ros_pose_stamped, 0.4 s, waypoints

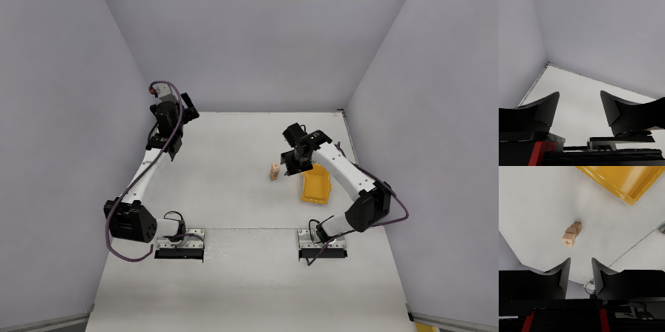R 256 -141 190, 22 0 -98, -93 -30 -21, 47. L 439 287 341, 96 19 -19, 23 -94 24, 92. Camera -170 12 967, 49 0 -87, 0 -100 0
right_pose: {position: {x: 0.2560, y: -0.1411, z: 0.1900}, orientation: {x: -0.800, y: 0.589, z: -0.090, w: 0.064}}
right_gripper: {position: 0.0470}
left_pose: {position: {x: 0.4390, y: 0.2870, z: 0.3408}, orientation: {x: 0.754, y: 0.166, z: 0.635, w: 0.017}}
left_gripper: {position: 0.0924}

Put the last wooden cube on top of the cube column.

right_pose: {position: {x: 0.2431, y: -0.1500, z: 0.1924}, orientation: {x: -0.800, y: 0.589, z: -0.087, w: 0.067}}
right_gripper: {position: 0.0480}
left_pose: {position: {x: 0.4390, y: 0.2871, z: 0.3410}, orientation: {x: 0.754, y: 0.166, z: 0.635, w: 0.017}}
